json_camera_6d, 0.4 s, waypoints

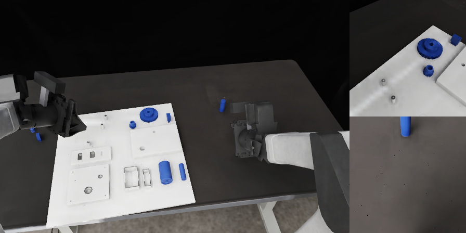R 191 100 832, -10 -3 99, 99 -9 9, 10. L -274 26 796, 56 -9 82, 78 39 -49, 38. Camera 707, -1 -68 -73
{"right": {"position": [0.191, 0.100, 0.832], "rotation": [-0.091, -0.995, -0.038, 0.991, -0.094, 0.092], "gripper": 0.010}, "left": {"position": [-0.274, 0.026, 0.796], "rotation": [0.272, -0.917, -0.291, 0.782, 0.387, -0.489], "gripper": 0.038}}

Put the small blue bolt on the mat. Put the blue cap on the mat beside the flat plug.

{"right": {"position": [0.191, 0.100, 0.832], "rotation": [-0.092, -0.995, -0.037, 0.991, -0.095, 0.091], "gripper": 0.000}, "left": {"position": [-0.164, 0.031, 0.757], "rotation": [0.403, -0.705, -0.584, 0.258, 0.700, -0.666], "gripper": 0.037}}
